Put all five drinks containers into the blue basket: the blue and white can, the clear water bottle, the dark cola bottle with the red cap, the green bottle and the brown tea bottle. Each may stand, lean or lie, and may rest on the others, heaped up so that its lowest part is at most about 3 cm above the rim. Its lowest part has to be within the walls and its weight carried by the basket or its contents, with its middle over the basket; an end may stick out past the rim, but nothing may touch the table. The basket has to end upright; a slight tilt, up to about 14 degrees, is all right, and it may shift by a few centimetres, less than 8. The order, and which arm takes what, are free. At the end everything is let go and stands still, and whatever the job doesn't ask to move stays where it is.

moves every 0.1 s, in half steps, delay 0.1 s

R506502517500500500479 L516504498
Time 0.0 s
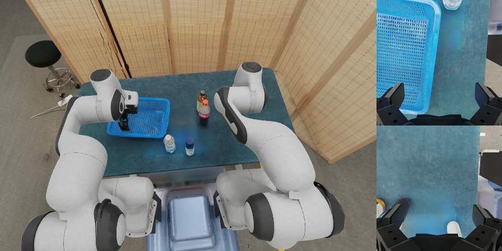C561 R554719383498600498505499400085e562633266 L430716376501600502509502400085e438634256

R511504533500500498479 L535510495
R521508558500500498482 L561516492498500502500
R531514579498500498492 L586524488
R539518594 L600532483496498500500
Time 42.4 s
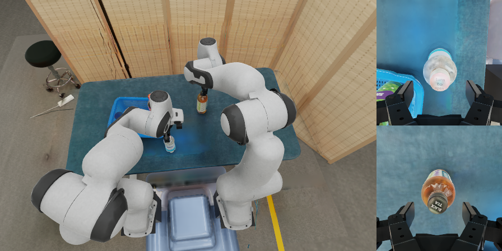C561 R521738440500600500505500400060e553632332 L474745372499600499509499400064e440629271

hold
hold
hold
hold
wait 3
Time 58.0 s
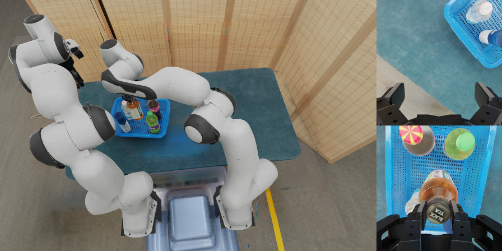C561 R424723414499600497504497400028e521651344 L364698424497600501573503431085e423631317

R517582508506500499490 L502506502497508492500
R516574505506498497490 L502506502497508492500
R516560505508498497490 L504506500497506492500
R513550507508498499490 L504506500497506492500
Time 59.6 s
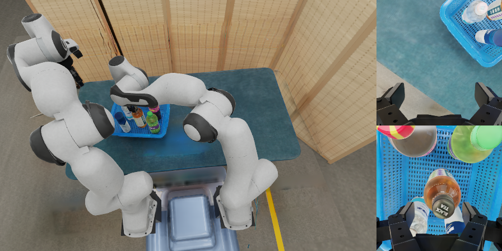C561 R425741415499600499504499400060e520653346 L364699424500600499570499429085e422632319

R522426500
R520446498
R524458498498498496525
R528472499496498496525
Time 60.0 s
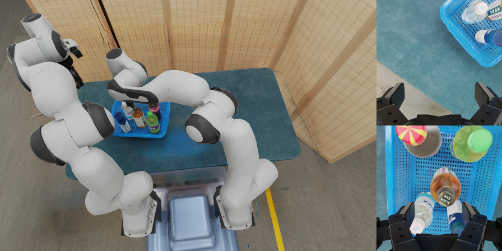C561 R425731416498600501504501400061e522650344 L363699424500600499570499429085e422632319

R530476499496498496522
R528478499496498496513
R526480498496496496505
R524482496494496495500
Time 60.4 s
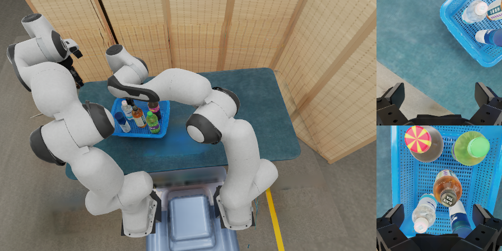C561 R427727418499600502503502400085e523649343 L363699424500600499570499429085e422632319

R522482496494494497500
R522484496494494497500
R523484494494494497500
R519488492494496497500
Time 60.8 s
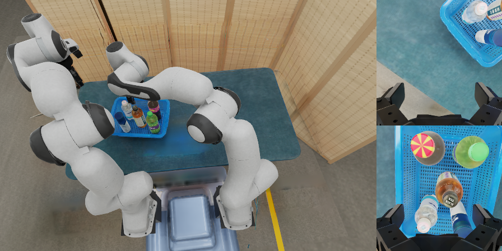C561 R429724419499600502503502400085e523648343 L364698424500600499570499429085e422631319

R517494490494496497500
R513498489494494497500
R513500487494494497500
R513500489494494497500
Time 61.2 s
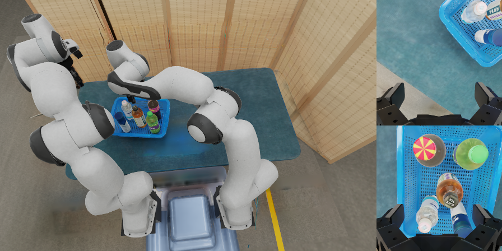C561 R430723419500600502503502400085e524648343 L364699424500600499570499429085e422631319

R513500489494496499500
R511500491
R507498493
R505500492
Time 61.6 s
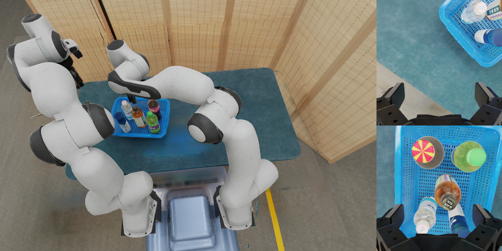C561 R431723418500600500504500400085e524648343 L364699424500600499570499429085e422631319

R503500492
R503502494
R502502496
hold
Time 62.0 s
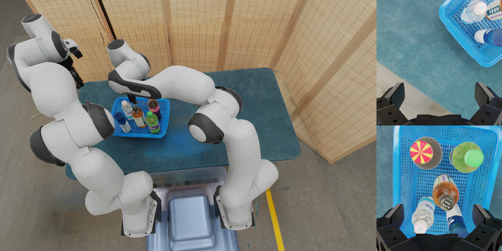C561 R431723418500600499505499400085e524647343 L364699424500600499570499429085e422631319

hold
hold
hold
hold
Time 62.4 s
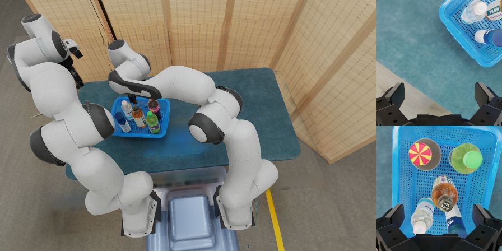C561 R431723417500600499505499400085e525647343 L364699424500600499571499429085e422631319

hold
hold
hold
hold
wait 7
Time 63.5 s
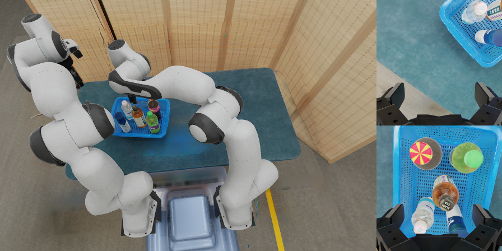C561 R431723418500600499505499400085e525647343 L364699424500600499571499429085e422631319

done
